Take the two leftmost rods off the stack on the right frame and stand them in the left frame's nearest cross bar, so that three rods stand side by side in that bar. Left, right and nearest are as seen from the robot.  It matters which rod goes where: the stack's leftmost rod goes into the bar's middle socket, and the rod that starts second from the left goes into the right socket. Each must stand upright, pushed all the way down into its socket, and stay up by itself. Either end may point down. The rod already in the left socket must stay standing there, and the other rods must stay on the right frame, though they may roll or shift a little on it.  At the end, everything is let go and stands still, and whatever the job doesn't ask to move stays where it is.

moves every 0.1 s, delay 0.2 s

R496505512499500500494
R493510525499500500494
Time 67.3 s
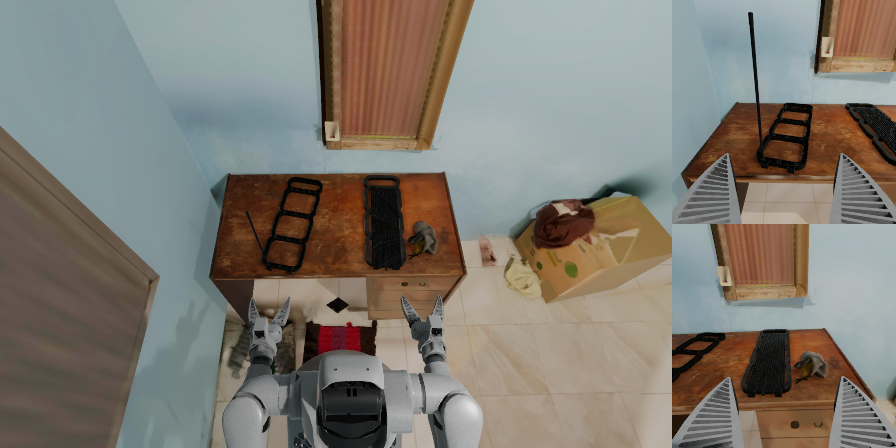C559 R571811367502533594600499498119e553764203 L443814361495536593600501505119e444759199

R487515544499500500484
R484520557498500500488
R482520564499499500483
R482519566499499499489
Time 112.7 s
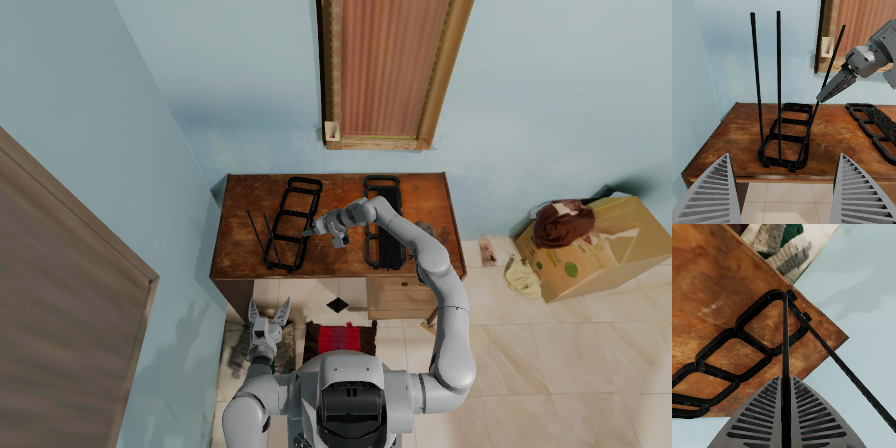C559 R467828434437576517437463431007e568745355 L443814361495536593600501505119e444759199

R498499498501501498493
R495498495503501496493
R488494488505500494493
R484493484507499493493
R482493481508499491493
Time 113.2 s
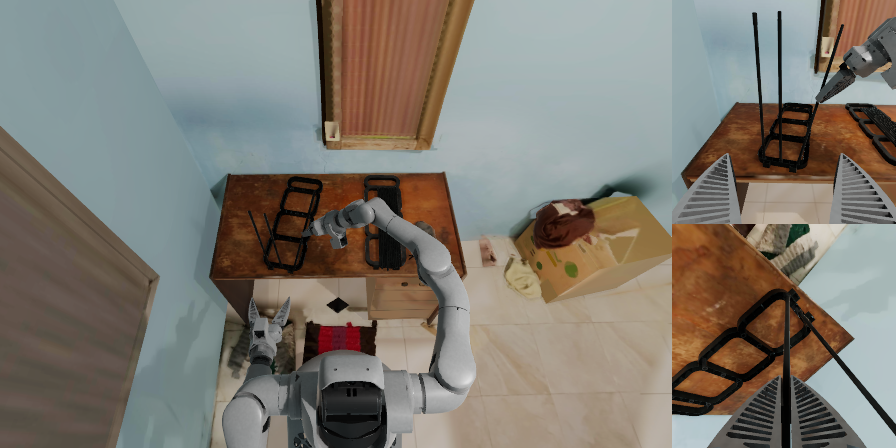C559 R466828434440578520435468431007e569745355 L443814361495536593600501505119e444759199

R481493480509499491493
R487496486506499494493
R488497487505499495493
R487497487505500494493
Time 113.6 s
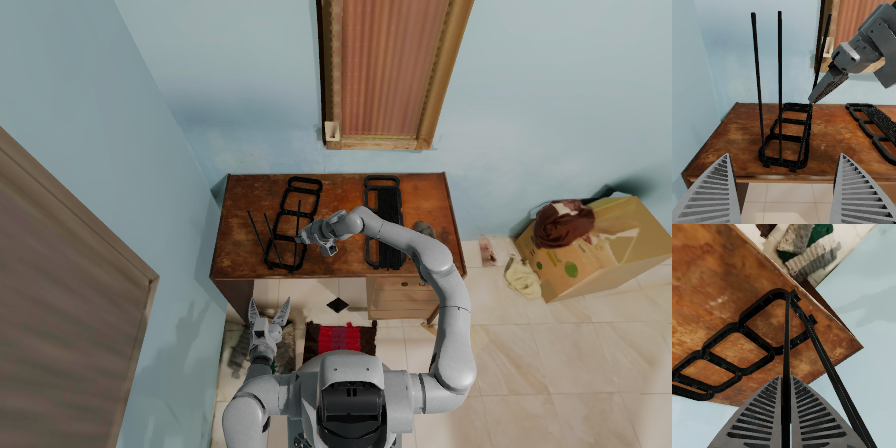C559 R461825428450581529432484428007e568743355 L443814361495536593600501505119e444759199

R487497487505499495493
R488498489504499496493
R490499491503500497493
R491499492503499497493
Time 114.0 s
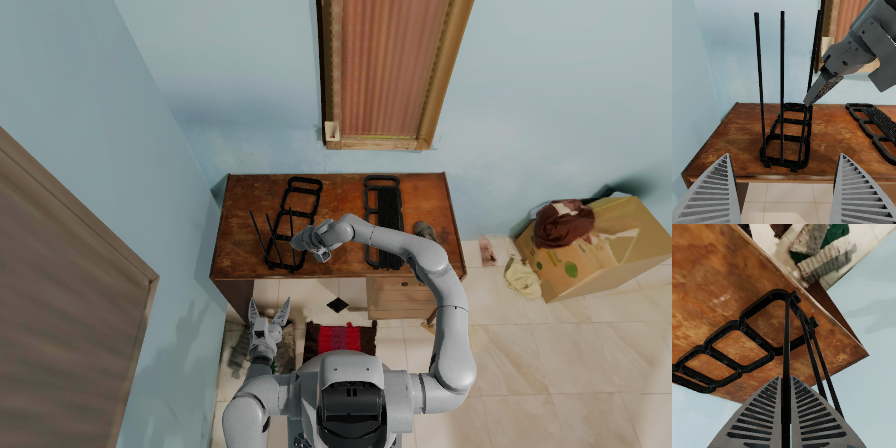C559 R457825424456583535432494427007e565743355 L443814361495536593600501505119e444759199

R493499493502499498493
R494501495
R495502496501500499493
R497503497
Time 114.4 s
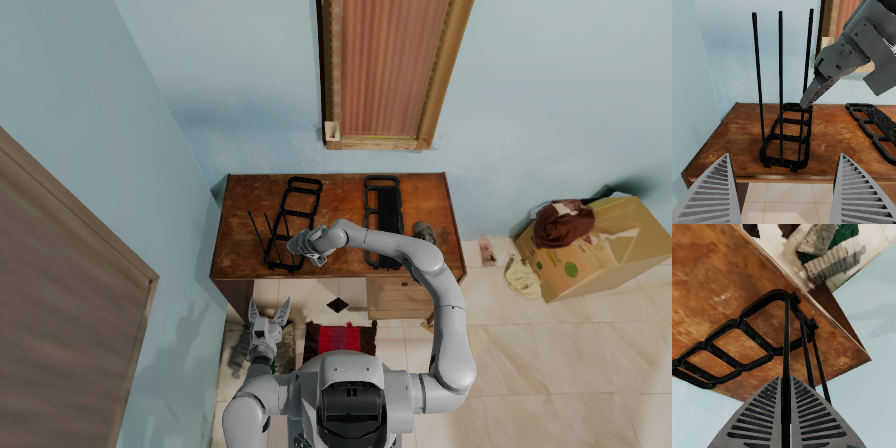C559 R455826422459583538432500427007e562743355 L443814361495536593600501505119e444759199

R498503497
R499503498
R499503498
R499503498
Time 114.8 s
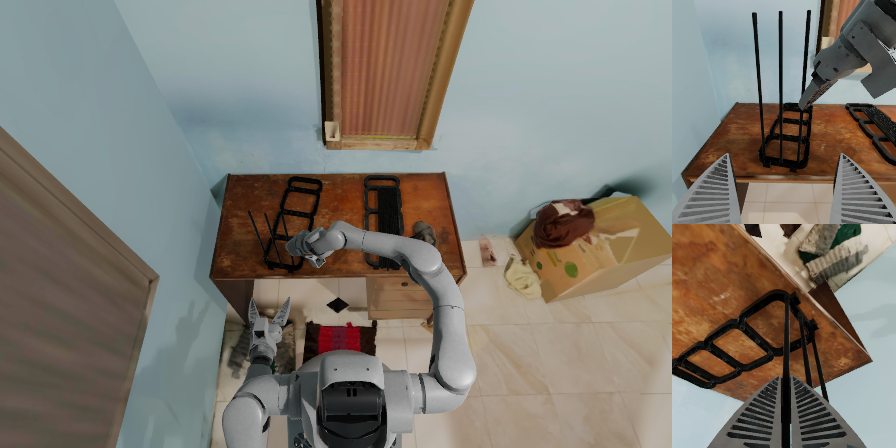C559 R454826422460583539432501427007e562743355 L443814361495536593600501505119e444759199

R499502498
R500502498
R500502498
R500502498
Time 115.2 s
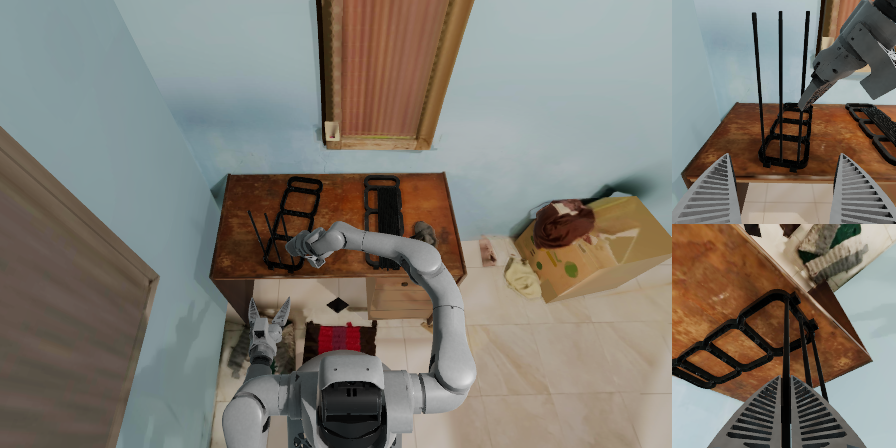C559 R454827422459583539432501427007e561744355 L443814361495536593600501505119e444759199

R500502498
R500502498
R500502498
R500502498
R500502497
R500502495501500500493
R500502496
R500502497
R501502498500500499520
R501502498500500499520
R501501498500500500516
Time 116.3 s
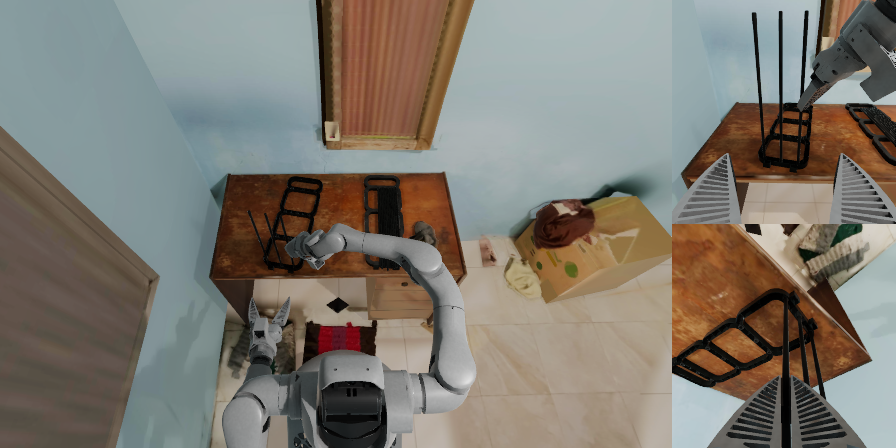C559 R453827421459582540432502427009e562744355 L443814361495536593600501505119e444759199

hold
hold
hold
hold
